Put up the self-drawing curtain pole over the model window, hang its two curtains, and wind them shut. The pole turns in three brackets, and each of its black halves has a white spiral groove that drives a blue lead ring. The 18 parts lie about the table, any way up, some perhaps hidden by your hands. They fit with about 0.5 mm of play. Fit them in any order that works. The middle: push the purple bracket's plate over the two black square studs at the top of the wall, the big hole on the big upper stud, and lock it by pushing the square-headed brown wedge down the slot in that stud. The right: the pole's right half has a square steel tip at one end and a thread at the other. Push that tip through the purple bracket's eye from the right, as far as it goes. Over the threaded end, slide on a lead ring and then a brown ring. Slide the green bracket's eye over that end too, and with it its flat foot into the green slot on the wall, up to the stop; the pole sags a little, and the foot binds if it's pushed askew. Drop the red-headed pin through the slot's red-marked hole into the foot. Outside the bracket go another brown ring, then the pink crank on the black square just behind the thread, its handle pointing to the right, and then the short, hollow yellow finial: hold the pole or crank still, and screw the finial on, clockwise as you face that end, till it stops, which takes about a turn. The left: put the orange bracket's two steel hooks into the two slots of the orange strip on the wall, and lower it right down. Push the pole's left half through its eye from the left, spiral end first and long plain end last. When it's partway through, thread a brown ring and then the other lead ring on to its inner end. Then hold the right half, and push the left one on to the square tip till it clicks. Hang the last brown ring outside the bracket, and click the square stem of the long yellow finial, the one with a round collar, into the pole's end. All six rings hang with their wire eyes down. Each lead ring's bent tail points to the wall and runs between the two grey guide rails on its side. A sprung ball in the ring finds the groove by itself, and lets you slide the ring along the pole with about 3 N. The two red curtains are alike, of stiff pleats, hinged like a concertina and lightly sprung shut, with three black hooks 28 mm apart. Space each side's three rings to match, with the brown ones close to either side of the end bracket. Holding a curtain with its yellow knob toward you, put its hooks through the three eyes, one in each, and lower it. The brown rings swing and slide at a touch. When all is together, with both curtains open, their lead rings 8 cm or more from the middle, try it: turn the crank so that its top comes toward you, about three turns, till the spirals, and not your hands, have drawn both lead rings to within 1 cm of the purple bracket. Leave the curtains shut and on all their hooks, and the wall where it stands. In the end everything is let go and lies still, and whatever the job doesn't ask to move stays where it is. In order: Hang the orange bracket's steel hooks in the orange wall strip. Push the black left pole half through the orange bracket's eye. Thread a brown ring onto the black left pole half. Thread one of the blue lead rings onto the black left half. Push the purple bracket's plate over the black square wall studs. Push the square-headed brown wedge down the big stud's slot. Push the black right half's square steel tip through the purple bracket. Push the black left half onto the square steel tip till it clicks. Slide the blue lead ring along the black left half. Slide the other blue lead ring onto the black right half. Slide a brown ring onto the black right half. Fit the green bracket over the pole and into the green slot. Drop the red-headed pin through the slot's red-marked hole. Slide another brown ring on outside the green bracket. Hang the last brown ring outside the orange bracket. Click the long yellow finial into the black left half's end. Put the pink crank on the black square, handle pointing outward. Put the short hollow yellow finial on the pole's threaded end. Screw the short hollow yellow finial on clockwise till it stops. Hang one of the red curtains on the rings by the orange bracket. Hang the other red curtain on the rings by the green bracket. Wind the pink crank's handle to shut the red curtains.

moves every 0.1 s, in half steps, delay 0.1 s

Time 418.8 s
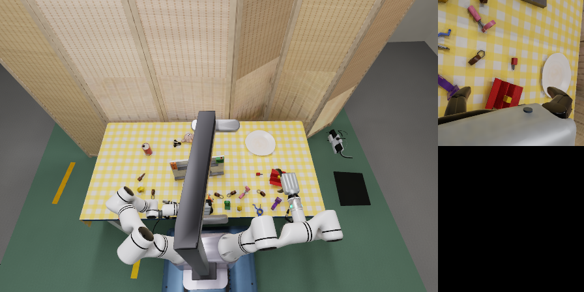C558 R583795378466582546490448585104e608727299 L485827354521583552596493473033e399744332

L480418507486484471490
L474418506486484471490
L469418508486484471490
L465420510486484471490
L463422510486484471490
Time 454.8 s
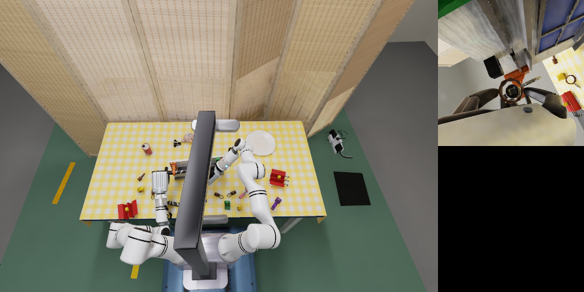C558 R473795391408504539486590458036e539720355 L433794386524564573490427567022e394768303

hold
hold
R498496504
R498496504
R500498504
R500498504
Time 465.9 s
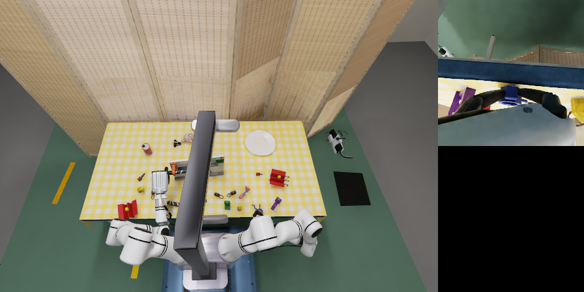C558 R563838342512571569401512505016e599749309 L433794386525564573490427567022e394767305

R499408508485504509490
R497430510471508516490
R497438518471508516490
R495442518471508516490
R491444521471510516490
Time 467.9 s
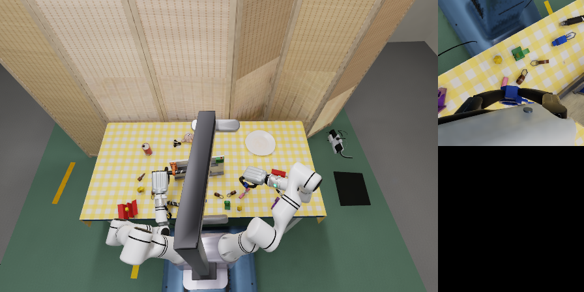C558 R537788368472594481414484549016e583695336 L433794386525564573490427567022e394767305

R448488525485514509490
R438492526483516509490
R432490523483514511490
R432496521485516511490
R430500521487516509490
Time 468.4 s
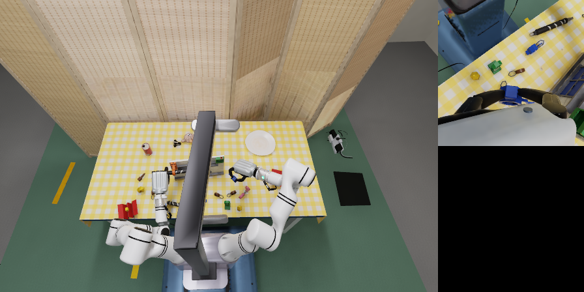C558 R522784375460588473423484562016e577692339 L433794386525564573490427567022e394767305

R429498517485516509490
R457500509490510505490
R455504509492512505490
R441506514491516507490
R423502511489516511490
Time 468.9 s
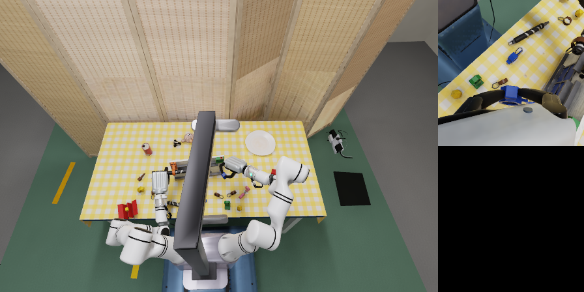C558 R508784380451583472433486573016e571693342 L433794386525564573490427567022e394767305

R455504507492512505490
R456508505492512505490
R441510510493518508490
R423510507491520509490
R452504503493514508490
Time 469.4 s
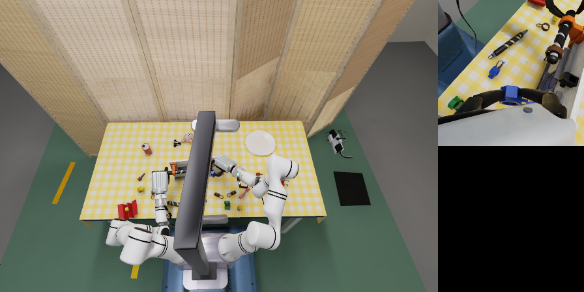C558 R494786384443578475445486582016e564697347 L433794386525564573490427567022e394767305

R460504503496514506490
R457508507496518506490
R452508501495516508490
R464508502496514504490
R474504502496510504490
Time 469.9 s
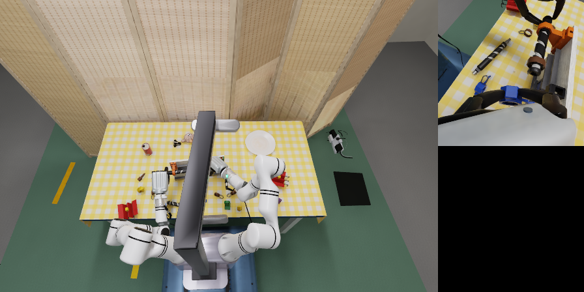C558 R483787386436574481458487590016e553702351 L433794386525564573490427567022e394767305

R478502503498510504490
R484504505500512504490
R482504501500512504490
R484504501498510502490
R484502501498510504490
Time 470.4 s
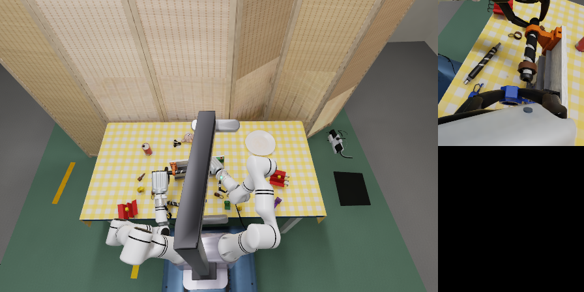C558 R478788387432572486468487594016e547706353 L433794386525564573490427567022e394767305

R486502503500510504490
R488504501500508502490
R494502500
hold
hold
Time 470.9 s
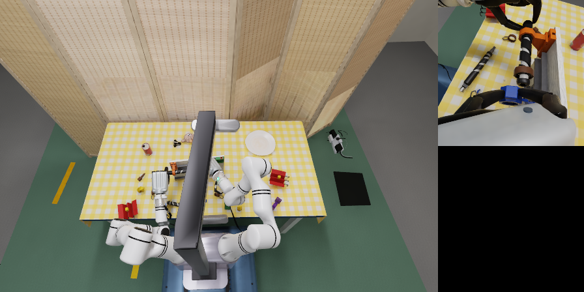C558 R475789387430571490474487596016e543708353 L433794386525564573490427567022e394767305

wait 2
R495502508496502500490
R493502514494504502490
R493498516494504502490
R495500514494502502490
R493500516494502502490
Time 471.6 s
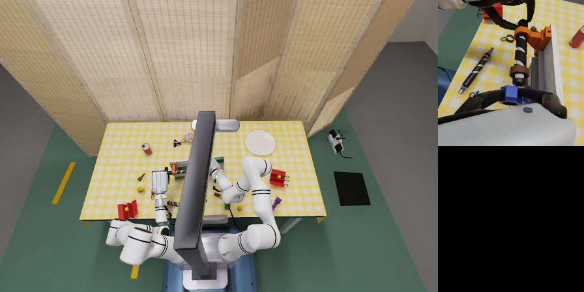C558 R474789389429570489476491597016e543707353 L433794386525564573490427567022e394767305

R495500516494504502490
R495498512
R496498506
hold
hold
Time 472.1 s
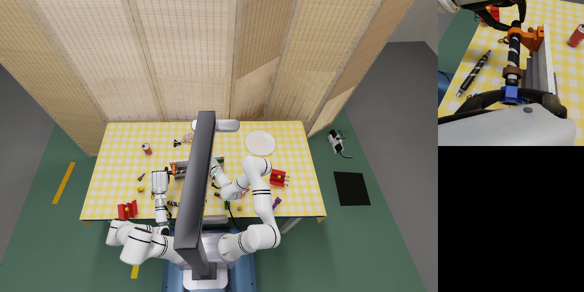C558 R473789392428569488478494597016e543706353 L433794386525564573490427567022e394767305

hold
R496500500
R492500499
R490500497
R490500497
R490500497
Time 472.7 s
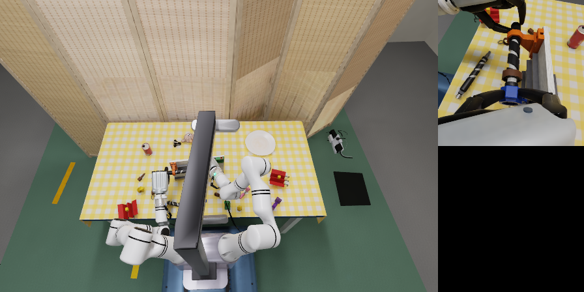C558 R472789392428569488478494597016e542706353 L433794386525564573490427567022e394767305

R490502497498500500490
R494502500
hold
hold
hold
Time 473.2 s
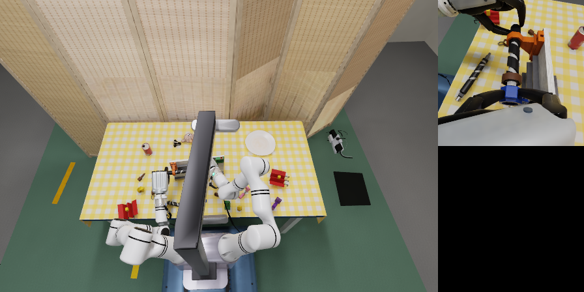C558 R471789392428569487478495597016e540706353 L433794386525564573490427567022e394767305

R494500498
R486500497
R482500497
R482500497
R488500497
R490500497
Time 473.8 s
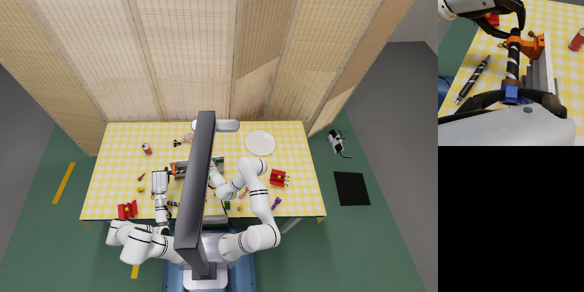C558 R467789391428569487478495597016e538706353 L433794386525564573490427567022e394767305

R486500497
R488500497
R488500497
R486500497
R488500497
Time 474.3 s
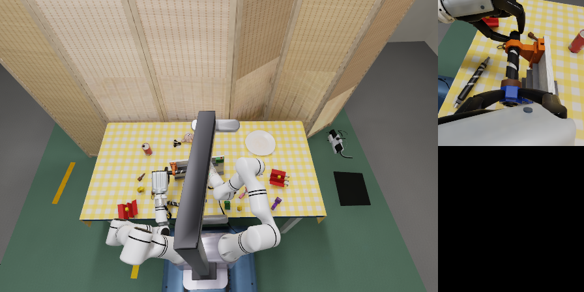C558 R465789391428569488478495597016e536706352 L433794386525564573490427567022e394767305

R494500498
hold
hold
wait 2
R500500500500498500521 L502500500500502498519
R500500500500498500521 L500500500500502498519
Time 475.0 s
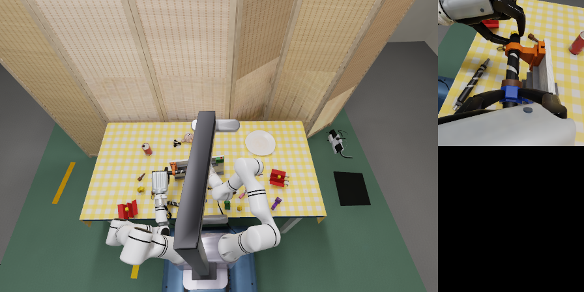C558 R464789390428569487478495597016e535706352 L433794386525564573490427567022e394767305

R502502500498500500512 L498500500500500500515
R504500502 L498502500500500500505
hold
hold
hold
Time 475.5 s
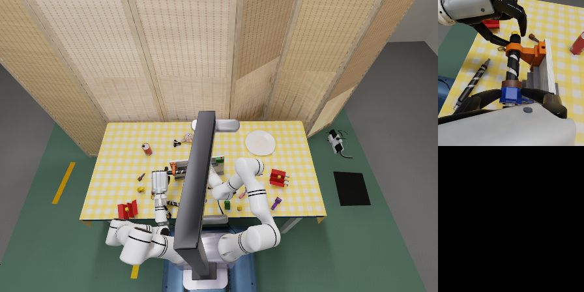C558 R464789390428569487478495597026e536705352 L433794386526563573490426567030e393766305

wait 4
R534470506 L490476471496502502500
R567440511 L480452443494502502500
R581462516502502498519 L465460450490508499500
R574504507502500498519 L460486469484514501500
R570524503498500500510 L453496477482514507500
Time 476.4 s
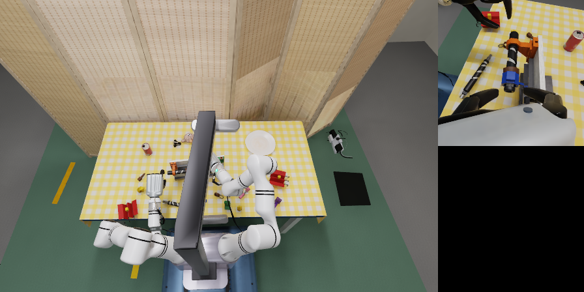C558 R476782392428569487477495597038e547699351 L429788377529567568493431572030e385758302

R544512505 L471496486490508505500
R540518499 L463502485490508505500
R551530493 L451508481484512505500
R568538497 L431508477483512509500
R540522499 L455504485489508507500
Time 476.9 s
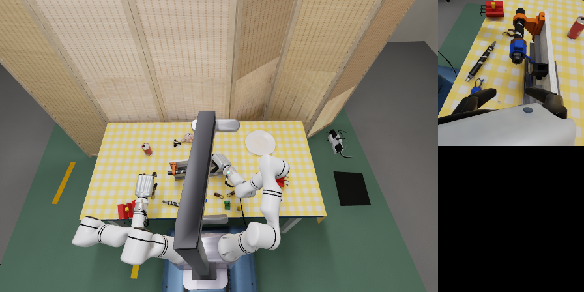C558 R490788392428568486477496597041e560704351 L418789372534576555503441580030e375740300

R540520497504504500500 L455508487491508509500
R553524494508508503500 L449510483488514505500
R565538486506510502500 L431512481485514511500
R537522490504506502500 L455506489491508511500
R539520489504506502500 L459508491491510511500
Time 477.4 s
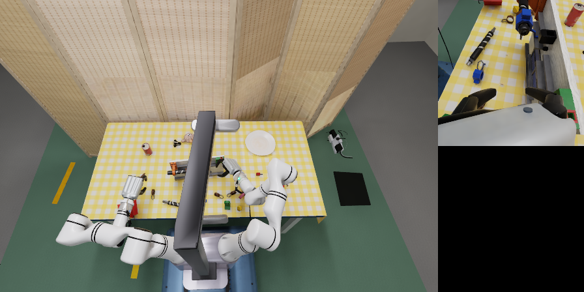C558 R503795390427568492483492598042e569713349 L405791368535583543513450586030e371724298

R551522485506506502500 L455510487485516507500
R567534481506510502500 L437512486485516513500
R539518489504506502500 L460506491491510511500
R539518487504506500500 L476504494491510509500
R551518481508506501500 L484504495487514507500
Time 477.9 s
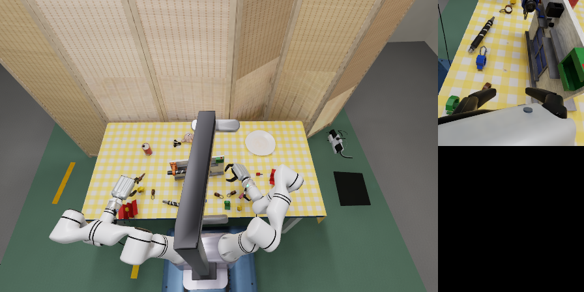C558 R515800387425567499488488599042e577722346 L395794365533589531524460589030e372714299

R566530476506510500500 L474504496485516513500
R539516485504506500500 L484502497489512509500
R539514483504506500500 L492500501498506506500
R552516477508508501500
R566524472508510499500
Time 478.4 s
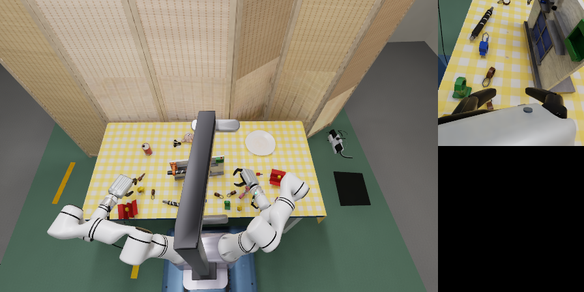C558 R528805382425566508495483598042e585730340 L391794364530593521534469589031e373709301

R537512482504506500500 L504500500
R537510480504506498500 L504500500
R550512473508508499500
R566520468508512497500
R539510481506508498500
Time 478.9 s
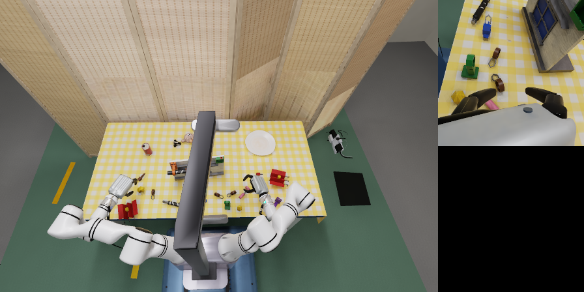C558 R541809376427566517502477597042e592737332 L391794364530593521534469589031e373709301

R537508480506508498500
R548508471508510497500
R563514464508514495500
R538508478506508496500
R538506478506508496500
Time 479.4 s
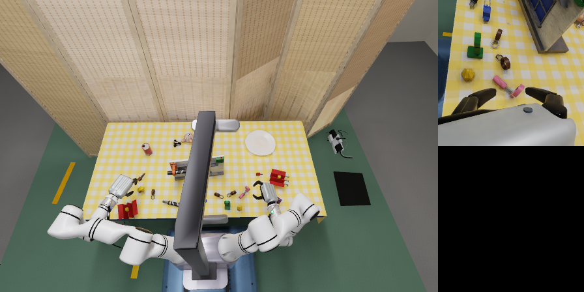C558 R554812369431568527510471595042e596744322 L391794364530593521534469589031e373709301

R550506471510512495500
R561512462511516493500
R536506476506510496500
R536506476506512494500
R550506469511516491500
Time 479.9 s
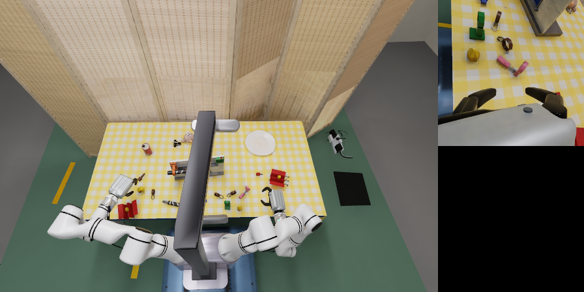C558 R566814362438568538518465592042e599749312 L391794364530593521534469589031e373709301

R559510462511520489500e507526426
R533504480506512494500e508512446
R529508482507514492500
R538510478509518489500
R540512475509520491500
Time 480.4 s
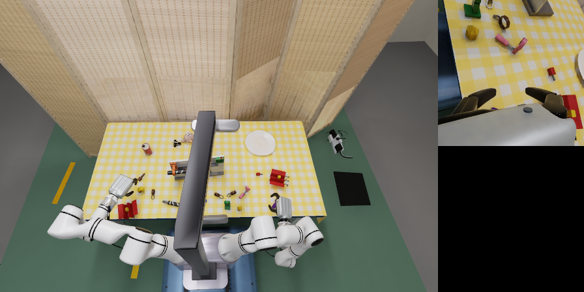C558 R577817355450570551527456586042e599754299 L391794364530593521534469589031e373709301

R523504486507512492500e495514458
R515510493504508494500e495510462
R512518497502506498500
R510520495502504498500
R510516497502504496500
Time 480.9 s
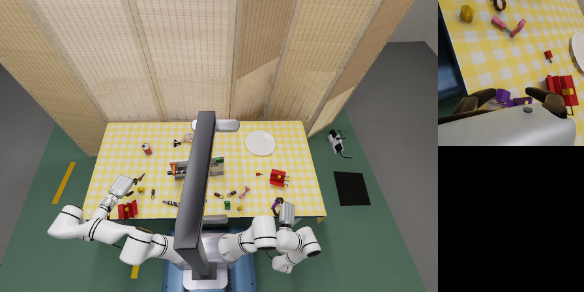C558 R582820351459570558532451581042e597759291 L391794364530593521534469589031e373709301

R508514497
R506512498500504498500e491508479
R508514497e492508477
R506512498502504498500
R504510498
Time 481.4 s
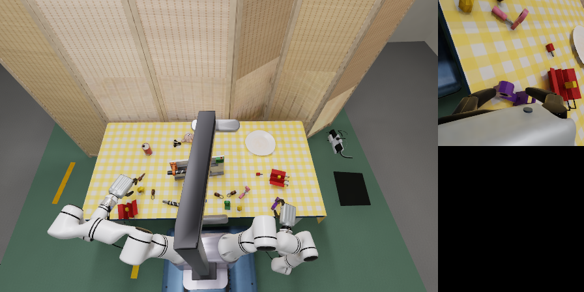C558 R585823351462571560533450580042e595761287 L391794364530593521534469589031e373709301

R502504500
hold
hold
hold
R498512504
R493520508
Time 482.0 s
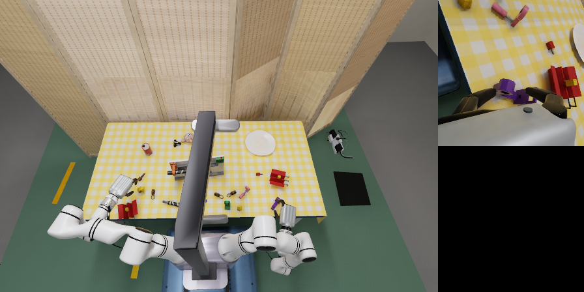C558 R585824350463571561533449579042e594763286 L391794364530593521534469589031e373709301

R491522507
R496512506
R498510506
R498512506
R496514506
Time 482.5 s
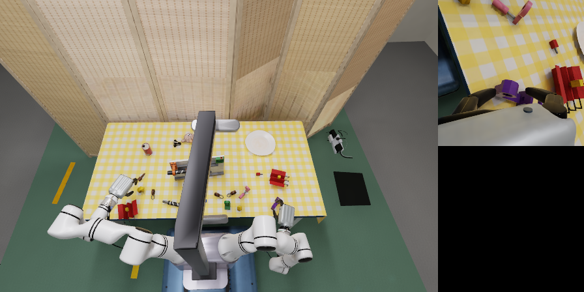C558 R584828352463571561534449579042e591766286 L391794364530593521534469589031e373709301

R496508504
R496508504
R498510506
R498508504
R498504502
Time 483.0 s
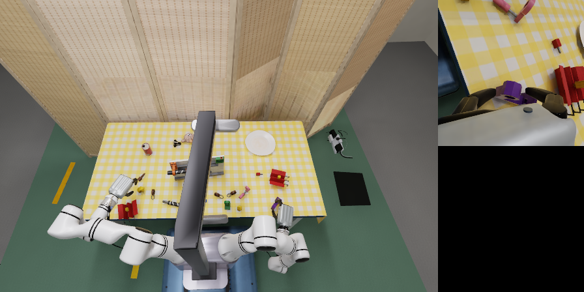C558 R584831353463571560534449579042e589768286 L391794364530593521534469589031e373709301

R498502502500500500460
R498500502500500500460
R498500502500500500478
R498500502500500500478
R500500500500500500478
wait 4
R495464508502496498490
R491428513504492496490
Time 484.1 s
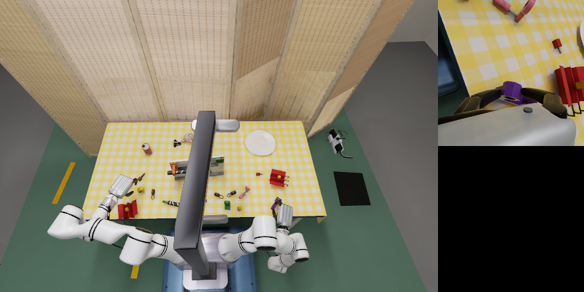C558 R583830353463571560533450580027e589768287 L391794364530593521534469589031e373709301

R474430526510482495490
R454456531510472495490
R456476525506476494490
R456478521506482496490
R443478520504482498490e505492514
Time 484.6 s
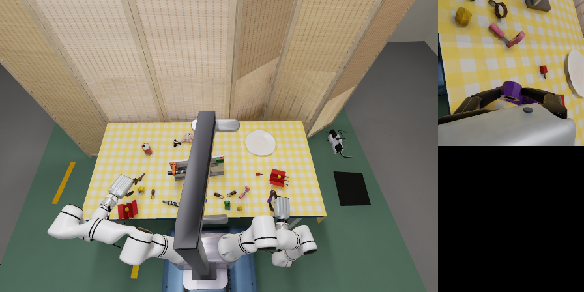C558 R575819359457569558517443581027e595761294 L391794364530593521534469589031e373709301

R432476521504480498490e507490518
R459484515502488500490
R459486513502488500490
R445484516500484498490
R431480517500482500490
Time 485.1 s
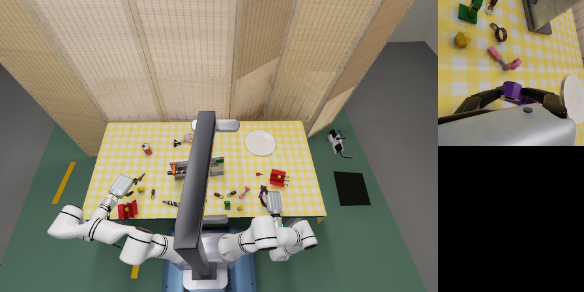C558 R561814364450568553506441581027e596760299 L391794364530593521534469589031e373709301

R457486511500490502490
R455488509498490502490
R443486512498486500490
R431480513498482502490
R457488509500488500490
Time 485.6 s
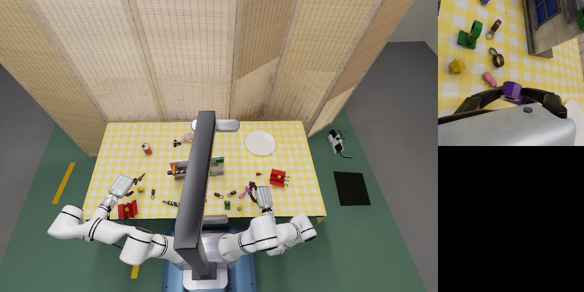C558 R546810367443569546496442582027e595758306 L391794364530593521534469589031e373709301

R455488509500490502490
R441486512498488500490
R427482513496484502490
R455488507498490502490
R457488509498490502490
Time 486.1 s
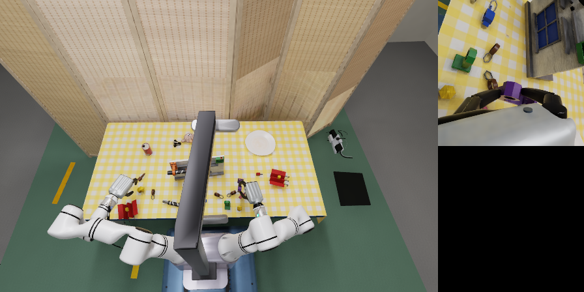C558 R532807370438569538487444582027e594756314 L391794364530593521534469589031e373709301

R443486510496486500490
R431480513496484502490
R457488509498490502490
R455488507498490500490e495494516
R441486510496486500490e490492523
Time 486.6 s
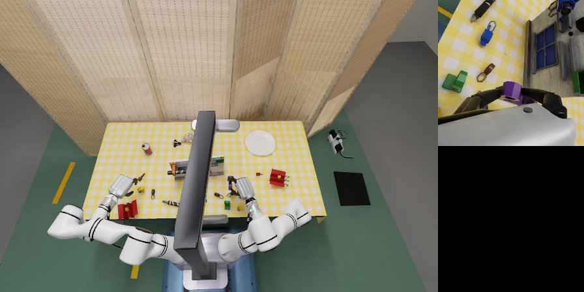C558 R519804372434569529479446581027e591754321 L391794364530593521534469589031e373709301

R429480513496484502490
R457488509498490500490
R457488507498490500490
R443488512496488500490
R429482513496484502490
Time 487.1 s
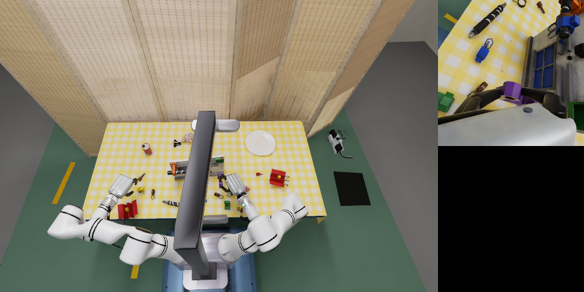C558 R505801374432570520470448580027e588752327 L391794364530593521534469589031e373709301

R455488507498490500490
R455488507
R441488512
R429482511
R451488507
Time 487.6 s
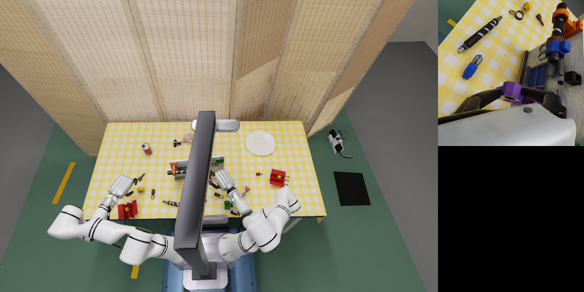C558 R491797377431571515465449579027e581752334 L391794364530593521534469589031e373709301

R463490510
R467492514
R469492514
R475496510
R479496509
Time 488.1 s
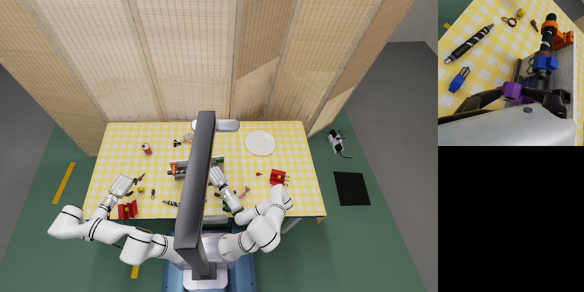C558 R481795380431570515466449579027e575754337 L391794364530593521534469589031e373709301

R483496507
R485496507
R485496507
R485496507
R487498507
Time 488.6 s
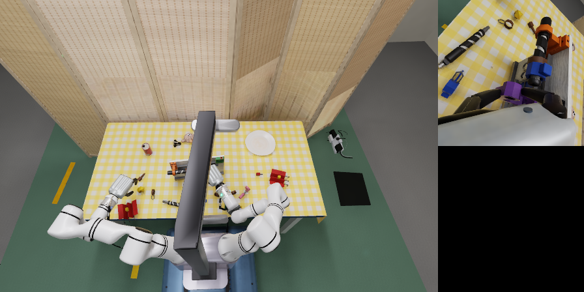C558 R477794382431570515466449579027e572755338 L391794364530593521534469589031e373709301

R492498503
hold
hold
hold
R500498506
R501498512
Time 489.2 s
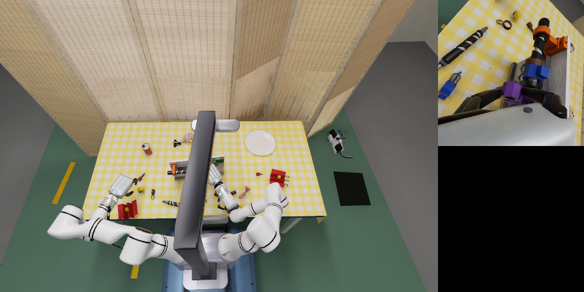C558 R476794383431570515466449579027e571755339 L391794364530593521534469589031e373709301

R503500516502500498490
R503500512
R502500506
R504500504
R504500502
